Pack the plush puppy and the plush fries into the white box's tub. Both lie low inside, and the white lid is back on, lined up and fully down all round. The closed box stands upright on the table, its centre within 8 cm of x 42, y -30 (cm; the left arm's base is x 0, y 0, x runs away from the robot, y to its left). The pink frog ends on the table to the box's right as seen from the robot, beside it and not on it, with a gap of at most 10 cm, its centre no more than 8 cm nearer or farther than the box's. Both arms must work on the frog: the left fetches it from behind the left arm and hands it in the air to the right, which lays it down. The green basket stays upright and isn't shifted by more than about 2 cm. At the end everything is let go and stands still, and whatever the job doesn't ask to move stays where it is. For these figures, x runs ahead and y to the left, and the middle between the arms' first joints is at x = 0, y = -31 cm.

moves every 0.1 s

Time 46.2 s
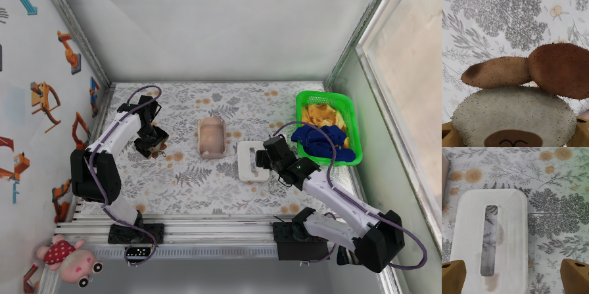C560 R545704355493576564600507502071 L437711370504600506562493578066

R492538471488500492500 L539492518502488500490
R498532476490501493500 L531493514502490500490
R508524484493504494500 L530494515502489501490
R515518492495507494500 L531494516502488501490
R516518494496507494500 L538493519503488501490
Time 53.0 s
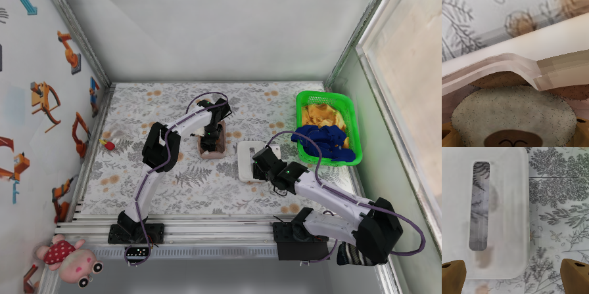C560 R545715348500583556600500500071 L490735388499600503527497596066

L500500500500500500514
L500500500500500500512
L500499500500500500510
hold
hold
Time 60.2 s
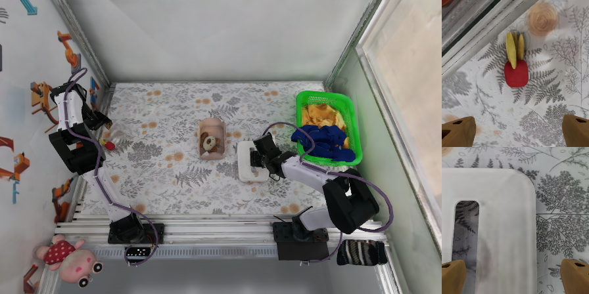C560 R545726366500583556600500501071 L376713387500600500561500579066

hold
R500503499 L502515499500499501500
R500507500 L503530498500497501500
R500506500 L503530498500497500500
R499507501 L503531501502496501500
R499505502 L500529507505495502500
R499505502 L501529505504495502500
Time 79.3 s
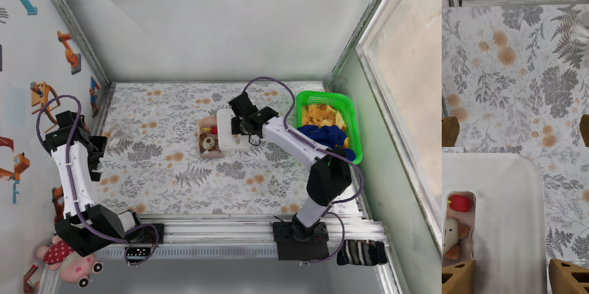C560 R522696385495584553600503505053 L393690343483596520505480598093

R475496511498501501490 L499505464501503502500
R469497516 L497510458500502503500
R476499511 L498504468501502503500
R477501510497501500490 L496505469500503505500
R477502510497501500490 L492507468499503506500
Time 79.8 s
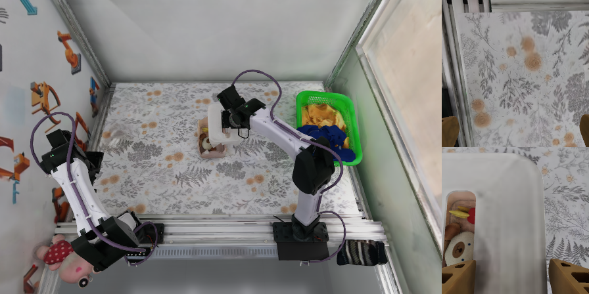C560 R512696392494585553600504505053 L390694329480597517503484599093

R471502514497501501490 L487512461497501508500
R477503508497501501490 L490506471498502508500
R483510501497501500490 L486505473497503510500
R488515497497501500490 L481506473497503512500
R487518498 L475509467495501513500
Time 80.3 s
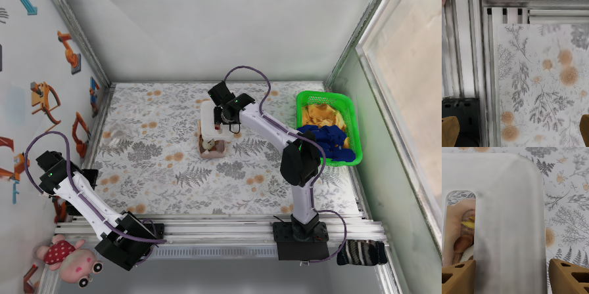C560 R505698397494585551600504505053 L385700315475597508499491600093

R488516498 L479504476497503513500
R488518498 L477502478495504514500
R489520498 L474502475494503515500
R490525497 L470504468492501516500
R492523497 L475500476493502515500
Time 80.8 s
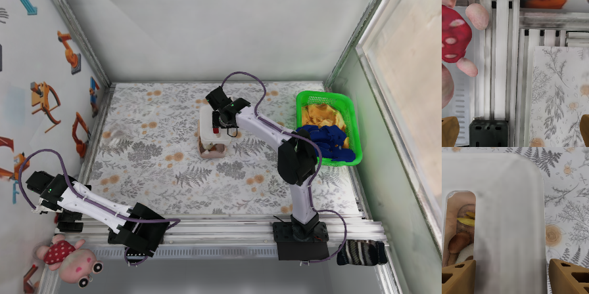C560 R504705397494587550600503506053 L378705303467594497495501600093

R491521497 L477498475491503514500
R490520499 L479497472490502514500
R491522497 L480498466489500513500
R492520497 L482497471490500512500
R492517497501501500490 L484495477491502512500
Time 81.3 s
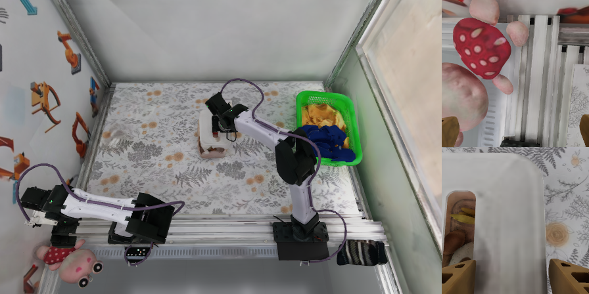C560 R503711396494586550600504506053 L374708291462591485492513599093

R492514498 L486494481492502511500
R492513497 L489494482493501510500
R494513497 L489493485494501509500
R495512497 L490493487495501509500
R496512497 L491493489495501509500
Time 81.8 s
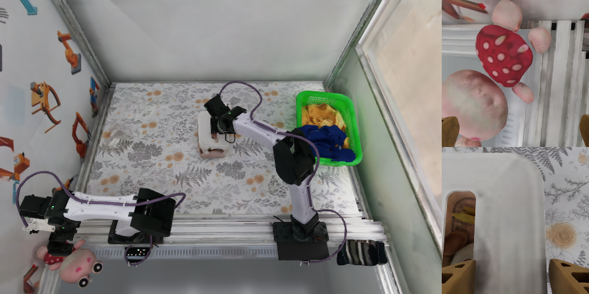C560 R502713396493586551600505506053 L373709285459589478491521597093

R496512497 L491493490495501509500
R496512497 L491492490496500508500
R497512496 L491492489496500508500
R497510496 L492492492497500508500
R497509497 L492493495498501508500
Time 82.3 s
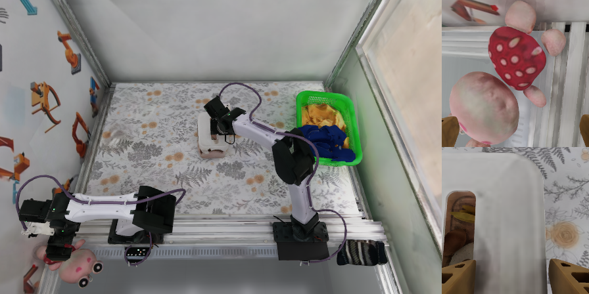C560 R501715396493586550600505506053 L372709282459587474490524596093

R497507497 L493492498498501508500
R497507497 L493492498499501508500
R497508497 L493491499499501508500
R498507498 L493492499499501508500
R501505499 L494493499499501506500
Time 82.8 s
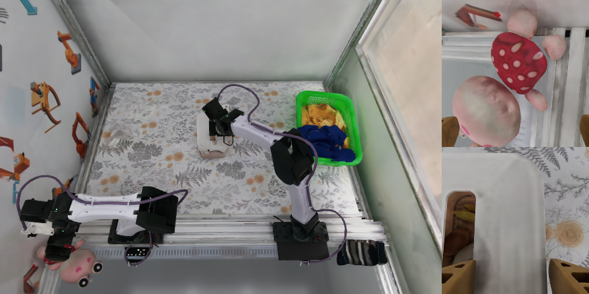C560 R500716395493586551600505506053 L371708282455585473490525596093

R502504500 L495496500500500504500
R502503499 L497498500
R502503499
R502503498
R502503498
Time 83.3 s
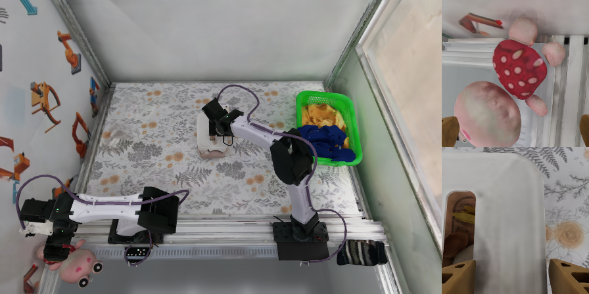C560 R500716395493585552600505505053 L370707282453584473489525596093

R502503498
R502503498
R502502498
R502502498
R502502498
R502502498
R501502498
R502502498
R502502498
R501502498
R501502498
R501502499
R502502499
R499502497 L493513497499501499500
R497502495 L486525494
R494502493 L481533493499503499500
R492502492500499499490 L475532494499504501500
R490502490 L473526496500505503500
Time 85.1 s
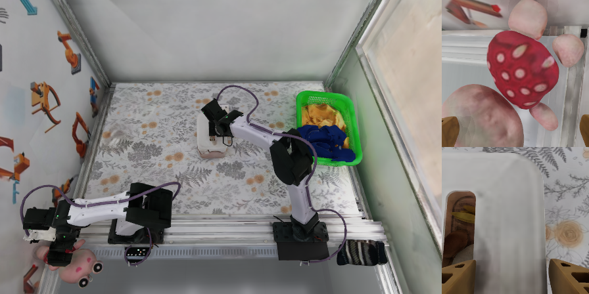C560 R500716395495585553600503505053 L368719278457585471488527596093

R488502489 L471521496500505505500
R488502490 L473517496501504505500
R488502490500499500490 L476515497501504505500
R489502492 L481514499501504503500
R490502493 L485513500501504502500
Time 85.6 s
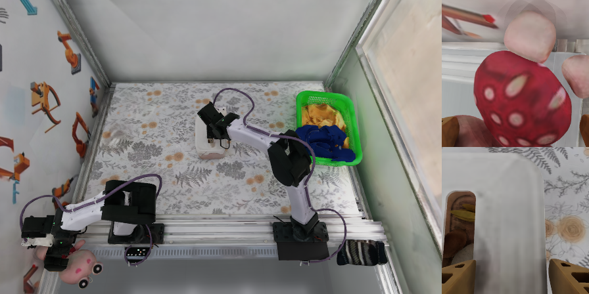C560 R498716393497584554600501504053 L361726275455584470489527596093

R491502494 L487511501501504502500
R491502494499498501490 L490511501501503501500
R491502494 L491511501501503500500
R491502494500498500490 L492511501502503500500
R491502494 L494511501502503500500
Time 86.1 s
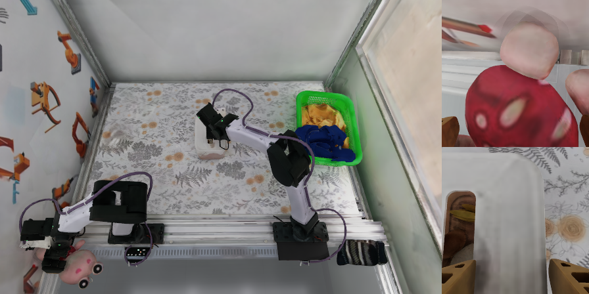C560 R498716393498584555600500504053 L358729274453583470489528595093

R491502494500498500490 L496509502502503499500
R491503494500498499490 L498508504502503499500
R493503495 L499507504502502498500
R496502497 L499506504502502498500
R497502499 L499506504502502498500
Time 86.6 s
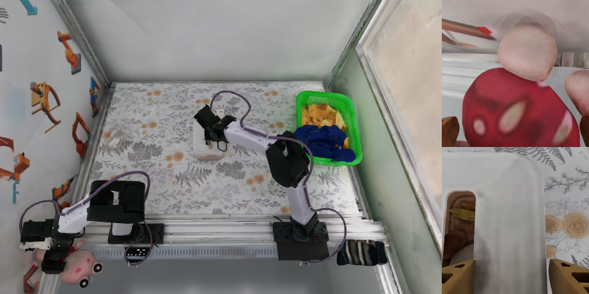C560 R496717391498583555600500504053 L357729274453583471489527596093

R497502499 L499505504502502498500
R497502499 L500504504502502499500
R497502499 L500503504
R497502499 L500503504
R497502499 L501502502
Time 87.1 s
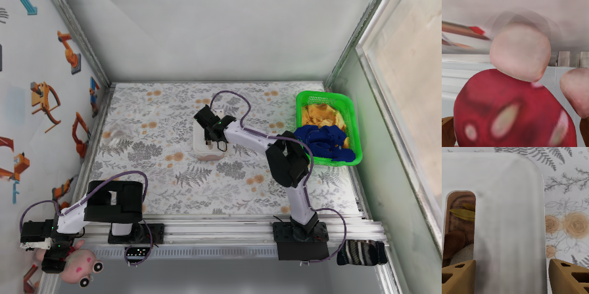C560 R496717391498583555600500504053 L357730275453584472491527596093

R497502499 L501501502
R497502499
R497502499
R498502499
R498502500500499499514 L501500499499500500460
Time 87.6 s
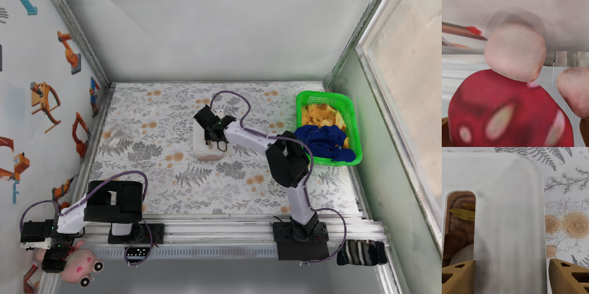C560 R496717391498583555600500504054 L357731275453584473491526596084

R498502500500499499510 L501500499499500500460
R498501500500499500506 L501501500500500499460
L501501500500500499460
L501500500500500500460
L501500500500500500460
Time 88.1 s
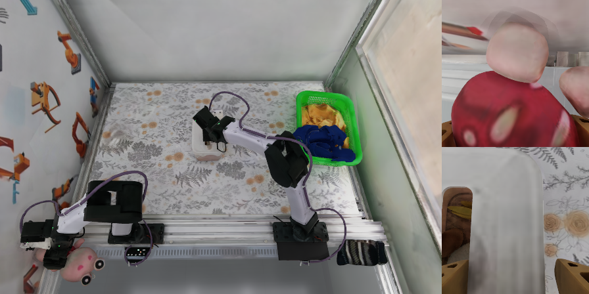C560 R496717391498584555600499504062 L357731275453584473491526596070

hold
R501495501 L502485500500501500490
R501491502 L503470501500503500490
R501489502 L503464501500503500490
R501485503 L503454500499509501490
R501482504 L505449501498515502490
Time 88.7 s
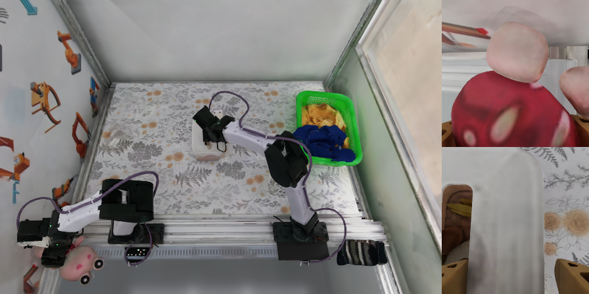C560 R496717390499585553600498506062 L360723276453585477496524597070

R501479506 L508452502498517501490
R502475503503502502500 L510452509497521502490
R502471501504502502500 L512454515497523502490
R502469501505502503500 L510459515497521503490
R503461490506502504500 L509461521497520505490
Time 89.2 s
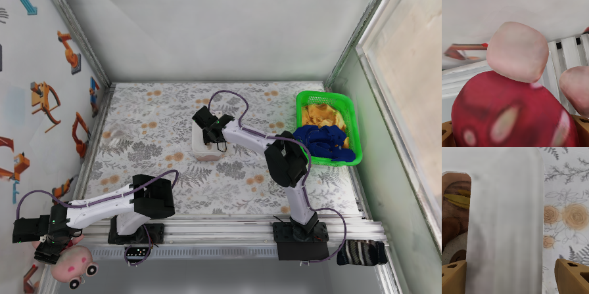C560 R496718388500586550600496507062 L365710280447584487516525595070

R504455480506502505500 L509465525497519506490
R506451473506503505500 L508467527497518508490
R507451481507504506500 L504471521497514508490
R509452489509506507500 L503473517498511508490
R512457494509507506500 L502474515498509508490
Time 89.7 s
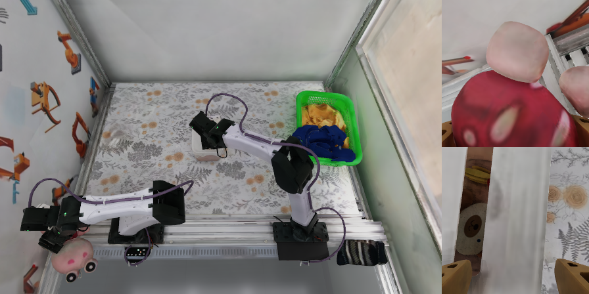C560 R495712378498587549599495512062 L369705288443582497533526591070

R513460493508507506500 L501473515499509509490
R511459495509507506500 L500473513499507509490
R511459498509507506500 L499474510499506509490
R511459500510508506500 L498475509499505508490
R511461500510508506500 L498475508499504508490
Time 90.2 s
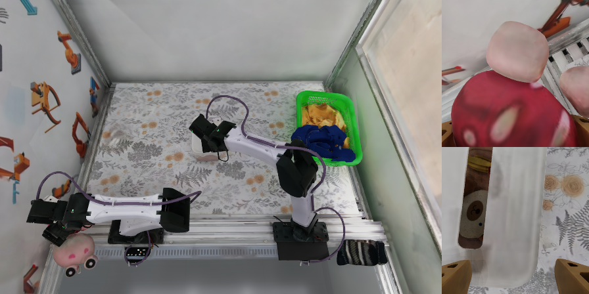C560 R495710373498588548599495512062 L372703293440580502541527587070

R511462500510507506500 L498474508500503509490
R511461501510507506500 L498474507500503509490
R511462503510507506500 L497475504500501509490
R511463506510507506500 L495476501499500508490
R511465507510507506500 L494477499499499508490
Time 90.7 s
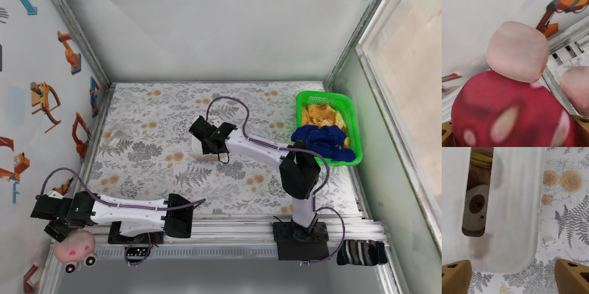C560 R496709371498588548599496512062 L373701296438579506544528585070

R510466508510507506500 L494478498499499507490
R510466508510507506500 L494478498499498507490
R510465508510507506500 L494478498499498507490
R508467508509506505500 L494481498499499507490
R506476507507505504500 L496489497499499504490
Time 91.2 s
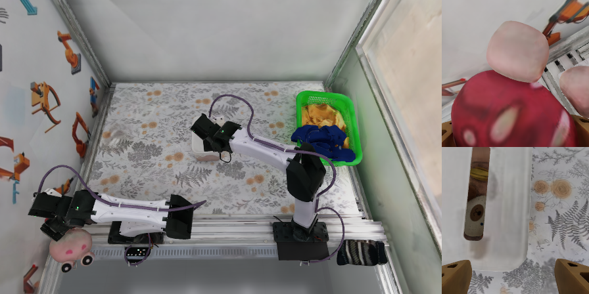C560 R497702372497585553600498508062 L372697296435576506542529586070

R504487505504503502500 L498495498
R502495503 L498497498
R501498502 L498498499
R500499502 L498498499
R499499501 L498499500
R498499500 L498499500
R499499500
R499499500
R499499501
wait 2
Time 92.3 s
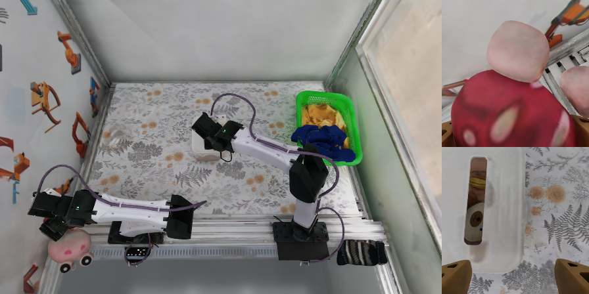C560 R498700372498583555600499506062 L372696296434575505542530586070

hold
hold
hold
hold
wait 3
R498497493500498501513 L504500511500506501490
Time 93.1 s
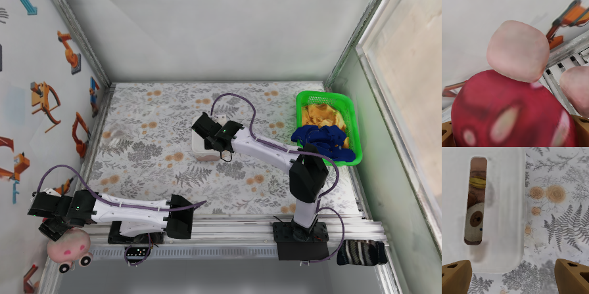C560 R498700372498583555600499506065 L371696296434575505542531586070

R497495487501496501513 L507499522500513502490
R496493478501493501507 L513498533501519503490
R496494471501491500500 L517499537501522503490
R494499468501490499500 L520497538502521500490
R494502469501490498500 L522497538502520497490
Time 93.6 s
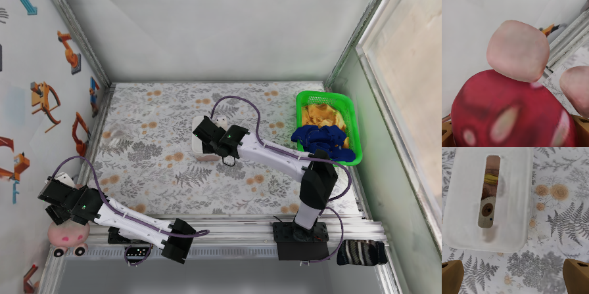C560 R497695365491582557599502513074 L376693310434570526563533570070

R495505476500492498500 L519497529502514496490
R496504479501493498500 L516491527502508493490
R496503480501493498500 L513488527501504491490
R497503478501492498500 L512486532501504488490
R497504483501494498500 L509492520501500490490
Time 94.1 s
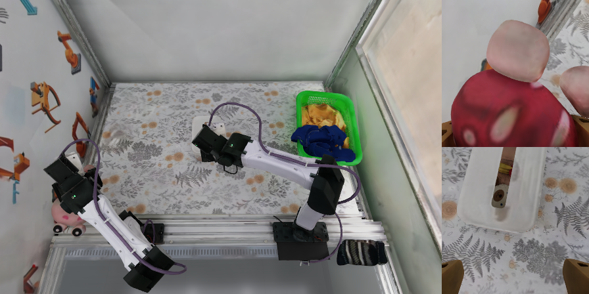C560 R496693358486581557598502521074 L381686326445573541578527557070

R498504483502494498500 L509493518500497490490
R498504482502494497500 L511492522499497490490
R498504479502493497500 L512488531499499489490
R498503484502494498500 L508493521498497491490
R500503485502495497500 L510496518497495492490
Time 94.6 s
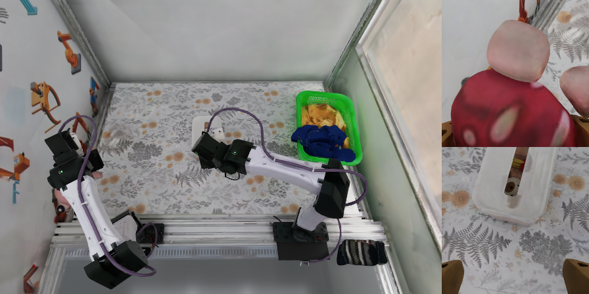C560 R494691351481580557596503527074 L383681339454577543582518555070

R500504484502494497500 L515498520496495492490
R499504480503493496500 L519493528497497492490
R500505483502494496500 L513496518497496494490
R500504485502495496500 L514500516496495494490
R502505485502495496500 L518501517495495495490
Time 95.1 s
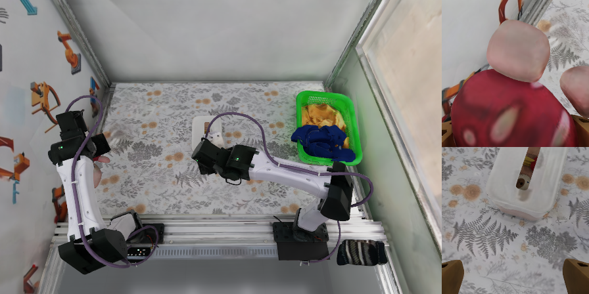C560 R493689346477579557594504533074 L389678352460580544584513553070

R502505482503494496500 L523499526495497495490
R503506484502495496500 L516501516495496496490
R503506486502496496500 L517503513495495497490
R503506487502496495500 L520503513495495497490
R503507485502495495500 L527503521494497497490
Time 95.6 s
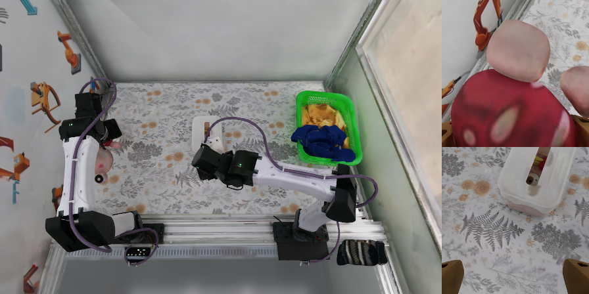C560 R491687341472578556592505538074 L398676365464582544585509552070

R504508487502496495500 L519505513494497498490
R506509491502498494500 L520507510494496499490
R506510495502499494500 L523507510494496500490
R506511497501499494500 L530506516494497500490
R506511497501499494500 L522507510494496500490
